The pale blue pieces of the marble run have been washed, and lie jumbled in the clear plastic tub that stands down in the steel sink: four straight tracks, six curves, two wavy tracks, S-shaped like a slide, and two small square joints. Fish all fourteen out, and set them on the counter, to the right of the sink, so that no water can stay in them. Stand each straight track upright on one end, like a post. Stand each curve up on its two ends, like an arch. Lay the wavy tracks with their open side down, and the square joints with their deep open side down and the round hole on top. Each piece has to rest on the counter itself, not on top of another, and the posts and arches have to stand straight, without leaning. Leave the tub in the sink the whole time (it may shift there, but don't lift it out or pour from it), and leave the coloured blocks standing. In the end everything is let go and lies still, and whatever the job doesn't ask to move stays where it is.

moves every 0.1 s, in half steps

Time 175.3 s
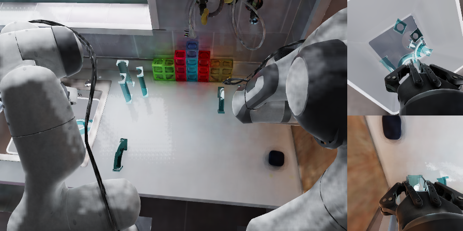C558 R561715384501599516401499513042e556566300 L362751405478597504426480564019e419599348

R505544505495492495490 L483532507486538510500
R505542503495492495490 L487528504488532508500
R505538503493492496490 L488528503488532508500
R503534503493492498490 L488526503486532508500
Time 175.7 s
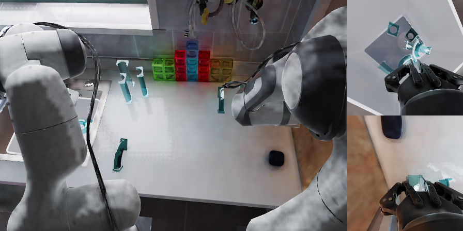C558 R562718384502599516401500513042e556567303 L360753406475597504436480575019e419602350

R503530503493492498490 L488526501486532508500
R503526503495492497490 L494524500489524505500
R502524501495492497490 L496520495490516503500
R502522501495492497490 L498518492492510502500
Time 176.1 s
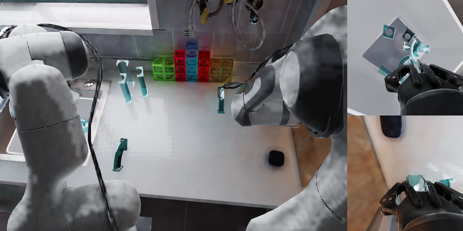C558 R562719385502599516401500513042e556568304 L359754408473596504443481580019e420604351

R502522499493492498490 L499514490492508502500
R502520501495492497490 L499514490492508502500
R502514501495492497490 L501514489492508502500
R504508501498494499490 L502512491494506502500
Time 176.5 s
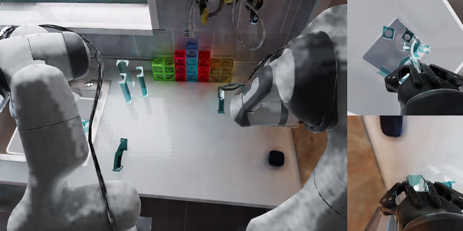C558 R561722385502599514401501510042e556569307 L359755407472596503445482582019e420604352

R504502499 L502508493
R504498499 L501504496
R501496498
R499496496
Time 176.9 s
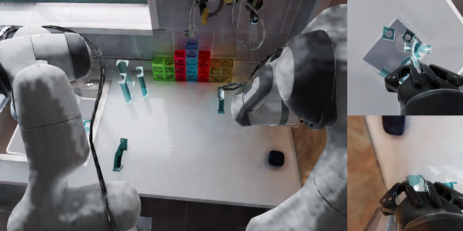C558 R562722385502599514400501509042e556569308 L359756407472596502447482583019e421605352

R497496497
R497496497
R499496496
R499496496
R499496496
R499496496
R499504496498502501490 L489518491509496502506
R498514494496502499490 L474536482517494508506
R498520494494502500490 L467550480524492510500
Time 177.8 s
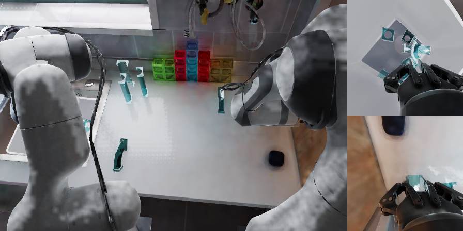C558 R562722385502599514400501509042e556569308 L357758406470595504447480582026e420607353

R499524496494502500490 L468560476526490511500
R499528498 L477558484521490507500
R499530502 L481550493516492504500
R499530504 L485538504513492503500
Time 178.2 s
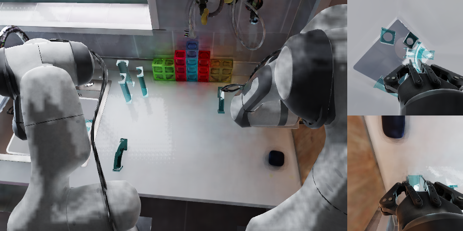C558 R562724383502599511400501509042e556570309 L354766402467594509446473580026e419614356

R500530508 L483530513511494501500
R501530510 L486526516511494501500
R501530512 L488524516511494501500
R499526513 L491524513510494499500
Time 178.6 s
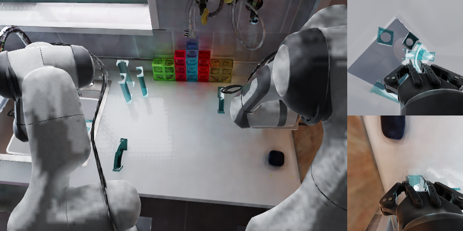C558 R562727383502599510400502509042e556571311 L352769403466594510446472580026e418618357

R500522515 L493526512510494499500
R500518515 L493526512510494499500
R500516515 L493526512510494499500
R500514515 L495520512510494499500
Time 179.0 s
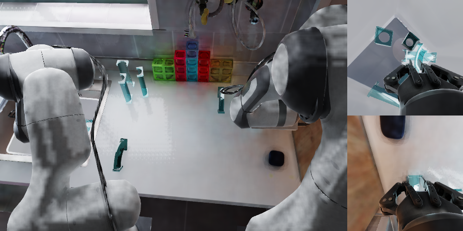C558 R562727383503600510400502508042e556572312 L351771403466593510446472580026e417620357

R500514515 L497516511510494499500
R499514511 L499510511510494499500
R500514506 L501508510510494499500
R500514500 L501506510510494499500
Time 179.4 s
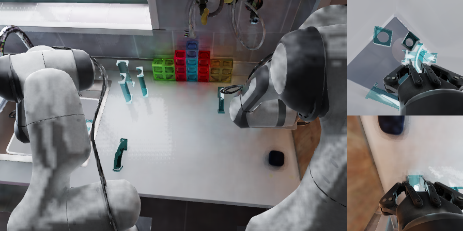C558 R562727385503599512400501509042e555572313 L350772403465593510446471579026e416621358

R499514498 L502506508510494499500
R499514496498500501516 L502508506508496498474
R499514496498500501516 L501506502504496499474
R499514496498500501516 L501502502502498499477
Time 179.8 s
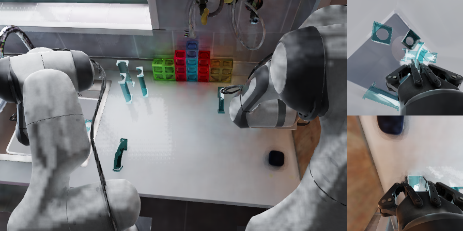C558 R562728384502599511400501509053e556572313 L351773404466593513444469577009e416622358

R499510498498500501509 L499500502502500499486
L501498502500500500494
L502498499500500500494
L500498500500500500494
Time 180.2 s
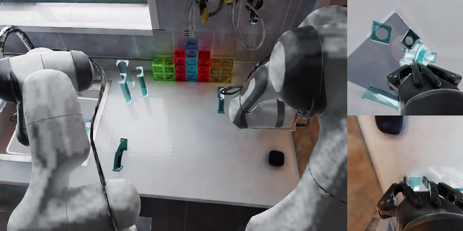C558 R562729385502599511400501510058e556573314 L351773404466593513444469577006e415622358

hold
hold
hold
hold
hold
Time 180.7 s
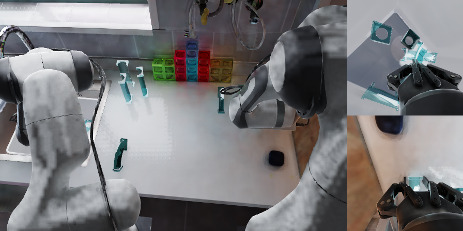C558 R562729385502599511400501510058e556573314 L351773404466593513444469577006e415622358

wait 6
R498466494 L505478495
R497434490 L507458490
R482402495496504507500 L521420478499496496494
R465380500494506516500 L533386462498494492494
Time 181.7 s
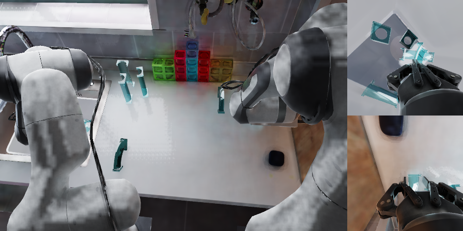C558 R561724385501600509401500511058e556570310 L351769405466593514443467576006e416619356

R449402502495506526500 L548378449494486487494
R441434504495504533500 L563382437492478479494
R445468503495502533500 L572396432491474476494
R433458504496504537500 L585402426489468468494
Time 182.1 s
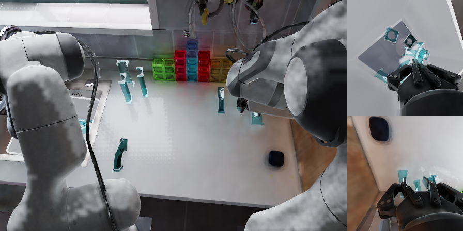C558 R552713386484599507402484514058e556566301 L356754400471595511434472570006e417603350

R417436509497504540500 L591404423488462464494
R403404519498508544500 L592400420489460460494
R399380524498510544500 L592396422488462456494
R403372525497510542500 L595396424487466454494
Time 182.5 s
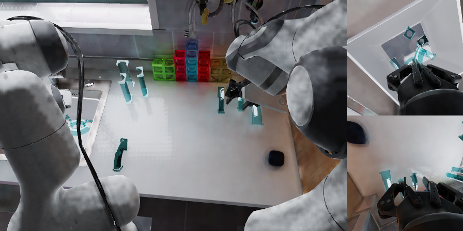C558 R537702389463593505409462518058e556565297 L367743392488599502418489556006e416588338

R409376523496512538500 L594398426488468451494
R426396519495510533500 L593402430488472449494
R442416514493510527500 L592406435488476449494
R459440509493510519500 L589412438489482447494
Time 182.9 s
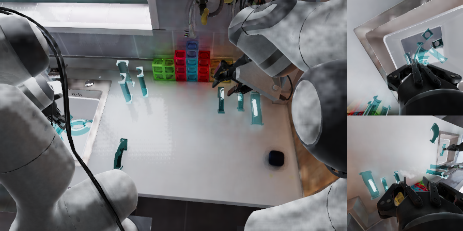C558 R525686393447585506418447520058e555563291 L378730385513599497410513541006e416578325

R469456507492510515500 L586416443489484447494
R484472502492510508500 L565438457494490462494
R493484498493508504500 L564440461494490462494
R501492496494508500500 L570438462492490457494
